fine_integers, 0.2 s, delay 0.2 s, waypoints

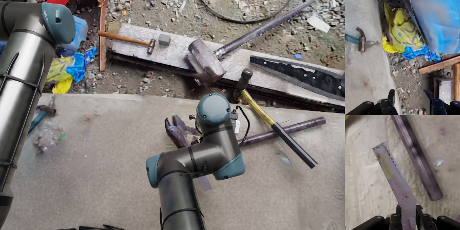R 434 -164 68, 0 0 -100, -100 8 0, 24. L 631 319 247, -1 0 -100, 98 -18 -1, 48. Camera 274 -113 911, 25 8 -97, 10 -99 -6
43385,-16365,6759,21262,-23051,-8,2423,63119,31899,24668,-24061,-20160,118,4820

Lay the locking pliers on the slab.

41557,-13247,8736,21269,-23095,51,3,63061,31985,24741,-24058,-20206,29,4807
